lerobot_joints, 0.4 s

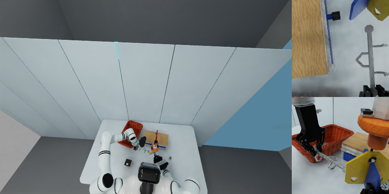R joints -43 118 -135 -110 -157 -14 -214, 276 -82 148, 76 37 -53, 44 -90 0, 5. L joints -72 -83 156 74 -88 -58 46, 351 106 125, 4 -9 -100, -97 24 -6, 19. Camera -67 14 1340, 68 2 -73, 5 -100 2
{"right_j1.pos": -43.0, "right_j2.pos": 117.6, "right_j3.pos": -134.5, "right_j4.pos": -110.1, "right_j5.pos": -156.9, "right_j6.pos": -13.7, "right_j7.pos": -213.8, "right_grip.pos": 8, "left_j1.pos": -72.5, "left_j2.pos": -83.3, "left_j3.pos": 155.8, "left_j4.pos": 73.7, "left_j5.pos": -88.2, "left_j6.pos": -57.9, "left_j7.pos": 45.6, "left_grip.pos": 30}

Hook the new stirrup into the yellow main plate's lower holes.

{"right_j1.pos": -43.0, "right_j2.pos": 117.6, "right_j3.pos": -134.5, "right_j4.pos": -110.1, "right_j5.pos": -156.9, "right_j6.pos": -13.7, "right_j7.pos": -213.8, "right_grip.pos": 0, "left_j1.pos": -76.8, "left_j2.pos": -80.8, "left_j3.pos": 151.0, "left_j4.pos": 73.7, "left_j5.pos": -88.8, "left_j6.pos": -64.7, "left_j7.pos": 27.5, "left_grip.pos": 0}
